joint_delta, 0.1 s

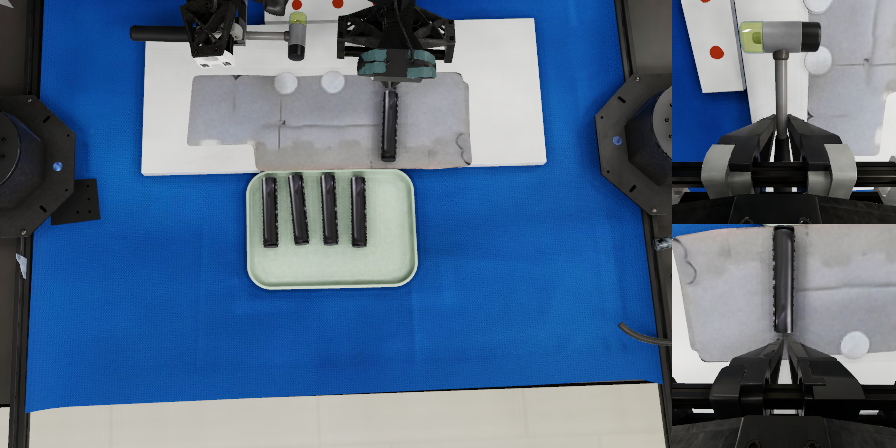R joints -24 23 11 21 66 -120, 100 -79 46, -35 2 -94, 8 100 -1, 2. L joints 30 5 29 -13 44 43, 163 128 74, -2 -25 -97, -100 8 0, 9. Camera -268 10 925, 19 -1 -98, -4 -100 0

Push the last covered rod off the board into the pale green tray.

R531495527513471521499 L500500500500500500491
